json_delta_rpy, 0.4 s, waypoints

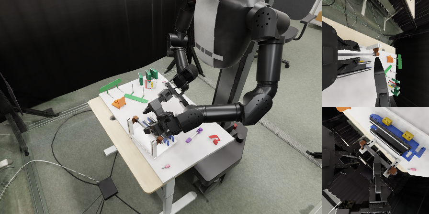R 433 -27 188, 94 8 -32, 17 71 68, 17. L 450 19 115, 12 -70 -71, -99 -15 -2, 22. Camera 788 645 964, -40 -59 -70, -83 56 0

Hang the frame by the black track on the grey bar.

{"right": {"position": {"x": -10.3, "y": 9.8, "z": -17.4}, "rotation": {"roll": -18.1, "pitch": 10.8, "yaw": 11.2}, "grip": 0.18}, "left": {"position": {"x": -10.2, "y": 41.8, "z": 32.3}, "rotation": {"roll": 0.7, "pitch": 0.3, "yaw": 0.6}}}
